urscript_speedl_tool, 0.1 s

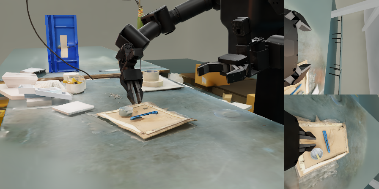R -23 292 1082, 23 82 -52, -92 0 -40, 17. L 182 145 779, -83 25 -49, -51 -1 86, 107. Camera 346, 0 24 97, 100 0 0

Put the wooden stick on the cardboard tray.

speedl(in_tool([-0.002, 0.000, -0.135, 0.00, 0.00, 0.00]), a=5) # right
rq_move(213) # right
speedl(in_tool([0.000, 0.000, 0.000, 0.00, 0.00, 0.00]), a=5) # left
rq_move(0) # left
